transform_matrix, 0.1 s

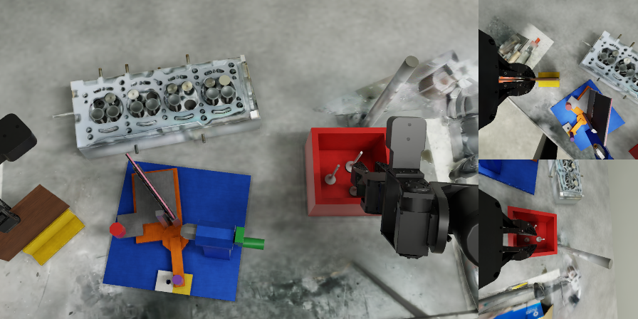R 402 -241 134, 54 -7 -84, -11 -99 1, 23. L 364 380 178, 0 0 -100, -76 -65 0, 5. Camera 156 16 993, 32 -3 -95, -9 -100 0
right matrix: 0.835 -0.115 0.538 0.402 -0.094 -0.993 -0.066 -0.241 0.542 0.005 -0.840 0.134; gripper: 0.023
left matrix: 0.646 -0.764 -0.005 0.364 -0.764 -0.646 0.002 0.380 -0.004 0.002 -1.000 0.178; gripper: 0.005

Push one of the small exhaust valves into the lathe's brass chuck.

right matrix: 0.832 -0.174 0.526 0.395 -0.148 -0.985 -0.091 -0.241 0.534 -0.002 -0.845 0.110; gripper: 0.021
left matrix: 0.647 -0.762 -0.007 0.363 -0.762 -0.647 0.000 0.380 -0.004 0.006 -1.000 0.169; gripper: 0.000
